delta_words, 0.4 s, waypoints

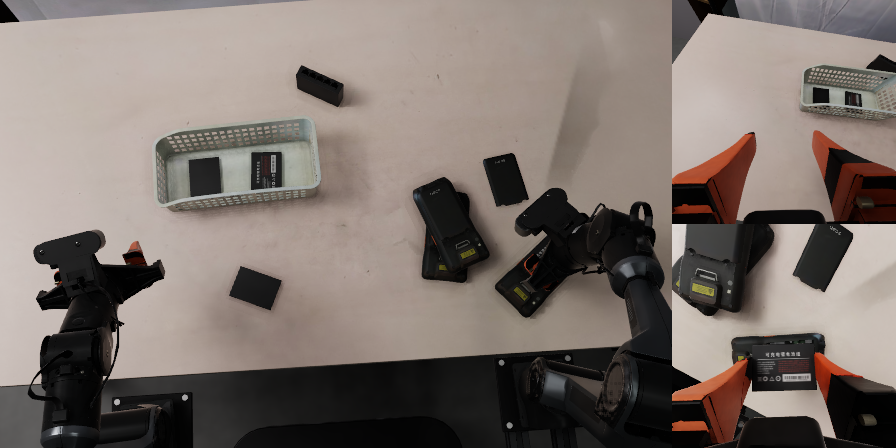R 333 1031 232, -7 99 12, 76 -3 65, 72. L -314 929 204, -12 74 66, 97 -6 24, 67. Camera 1105, 0 96 26, 100 0 0

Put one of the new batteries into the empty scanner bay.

R right 13 down 20 tipaway 1 ccw 4 tipright 3 close 20 L left 8 down 8 near 16 tipnear 8 cw 3 tipleft 2 open 1
